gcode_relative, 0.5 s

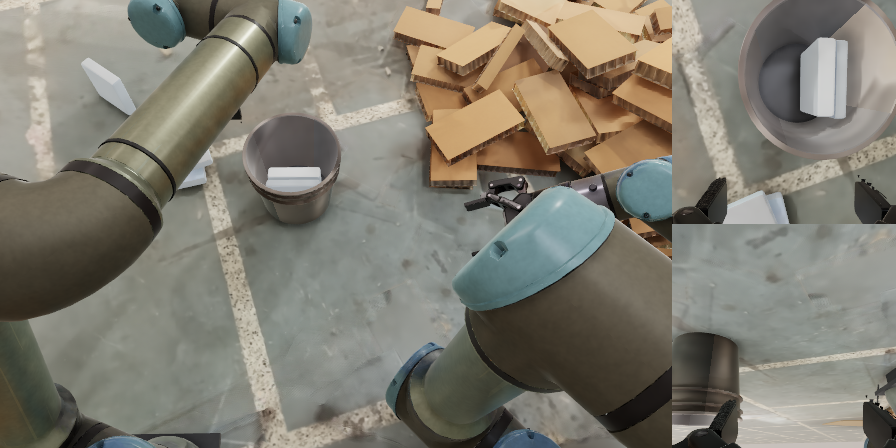R 380 -247 202, 0 84 -54, -100 0 0, 87. L 624 152 253, -11 0 -99, -99 0 11, 88. Camera -4 -18 1017, 44 0 -90, -1 -100 0

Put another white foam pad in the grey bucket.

T2 G91 G1 X56.7 Y45.6 Z-12.6 A-1.2 B-1.2 C-7.0 S87.6
